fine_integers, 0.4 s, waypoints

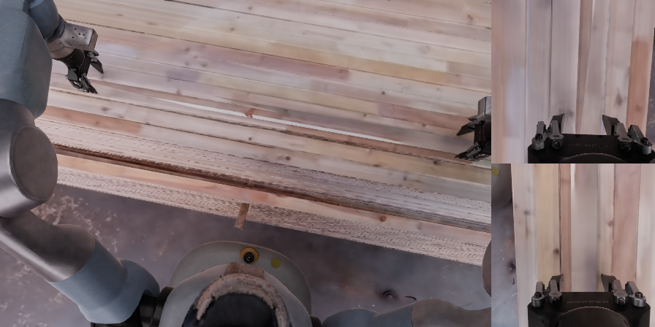R 494 -459 808, 5 0 -100, 100 1 5, 57. L 490 465 810, 6 0 -100, -100 -1 -6, 56. Camera 140 8 1628, 25 5 -97, 19 -98 0
49375,-45947,80786,21831,22005,564,5717,49015,46507,80974,-21973,21820,-593,5640

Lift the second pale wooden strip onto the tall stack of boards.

48576,-45800,83747,20737,20760,2891,6212,48153,46238,83733,-20879,20668,-2923,6446
